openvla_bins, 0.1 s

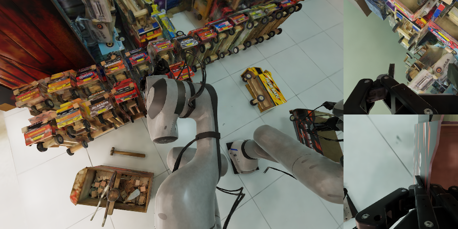R 823 93 790, -10 37 92, 99 12 5, 4. L -83 -204 553, -19 -80 56, -73 50 47, 76. Camera 931, 7 -30 -95

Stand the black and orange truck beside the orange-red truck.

128 128 128 128 128 128 1 128 128 128 128 128 128 220
